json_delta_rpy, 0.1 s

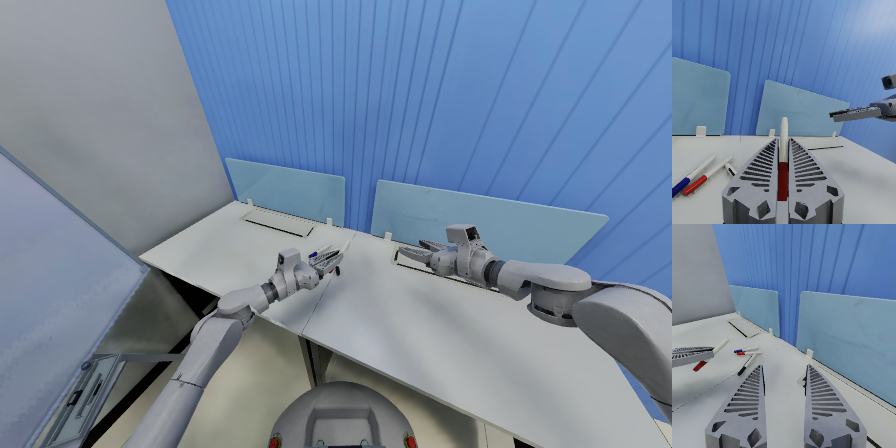R 520 -231 230, 82 34 -46, 38 -92 0, 75. L 534 14 178, 64 -76 -9, -73 -65 22, 17. Base. Camera 54 23 664, 81 -1 -59, -1 -100 0

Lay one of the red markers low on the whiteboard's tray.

{"right": {"grip": 0.63}, "left": {"position": {"x": -8.8, "y": 50.5, "z": -14.4}, "rotation": {"roll": 0.9, "pitch": 2.2, "yaw": 6.4}, "grip": 0.09}}
